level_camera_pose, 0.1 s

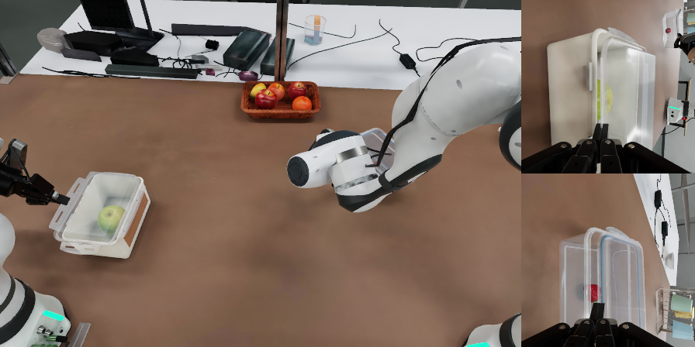R 305 767 669, 64 53 55, 46 -84 28, 1. L -526 728 503, 84 53 -8, 53 -85 -4, 2. Camera 863, 0 78 63, 100 0 0
R576692417564553555546416528001 L368682376584553492553415496002

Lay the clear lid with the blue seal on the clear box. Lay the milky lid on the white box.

R576694418562554556548416527000 L369685378585552494552415494000
